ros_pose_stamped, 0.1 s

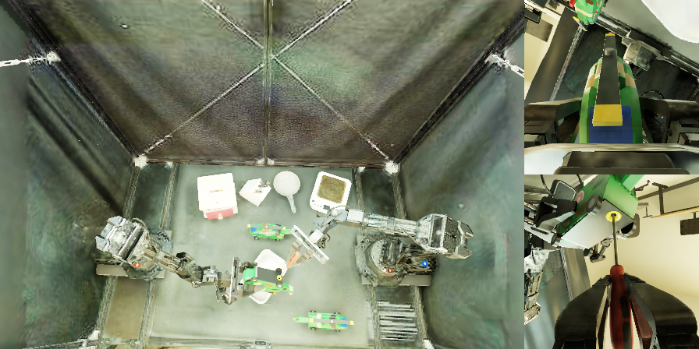R -58 -92 254, -67 66 -35, -72 -69 8, 13. L -104 0 180, -2 -99 -10, 90 3 -44, 52. Camera -216 -3 1244, 43 1 -90, 3 -100 0
right_pose: {position: {x: -0.0577, y: -0.0920, z: 0.2544}, orientation: {x: -0.747, y: 0.344, z: 0.536, w: 0.192}}
right_gripper: {position: 0.0132}
left_pose: {position: {x: -0.1042, y: 0.0002, z: 0.1804}, orientation: {x: 0.397, y: 0.627, z: -0.573, w: 0.348}}
left_gripper: {position: 0.0524}

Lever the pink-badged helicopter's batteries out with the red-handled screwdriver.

right_pose: {position: {x: -0.0607, y: -0.0887, z: 0.2472}, orientation: {x: -0.757, y: 0.314, z: 0.538, w: 0.196}}
right_gripper: {position: 0.0000}
left_gripper: {position: 0.0105}
